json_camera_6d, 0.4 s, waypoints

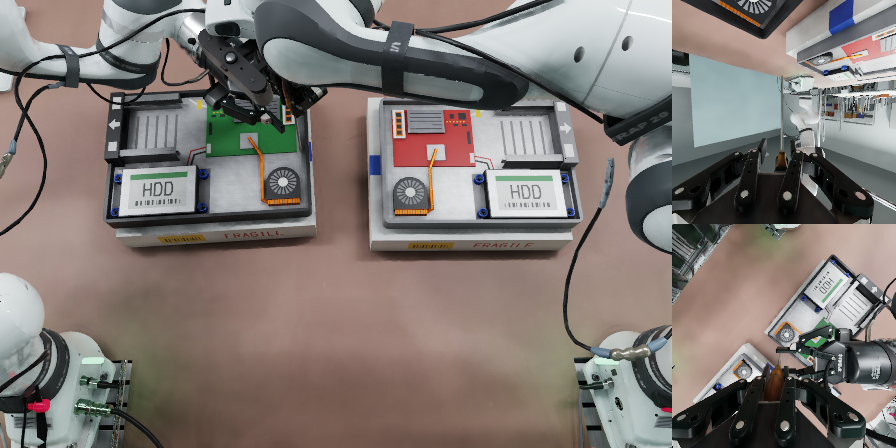R -65 -188 815, 1 36 93, -70 -66 26, 24. L -74 -174 852, 71 67 -21, 70 -66 26, 40. Camera 1042, 0 -35 -94
{"right": {"position": [-0.065, -0.188, 0.815], "rotation": [-0.709, 0.660, -0.248, -0.705, -0.658, 0.264], "gripper": 0.024}, "left": {"position": [-0.074, -0.174, 0.852], "rotation": [-0.030, 0.331, 0.943, 0.704, -0.663, 0.255], "gripper": 0.040}}

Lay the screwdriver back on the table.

{"right": {"position": [-0.065, -0.188, 0.813], "rotation": [-0.801, 0.561, -0.210, -0.598, -0.746, 0.292], "gripper": 0.000}, "left": {"position": [-0.128, -0.222, 0.864], "rotation": [-0.024, 0.325, 0.945, 0.707, -0.663, 0.246], "gripper": 0.039}}
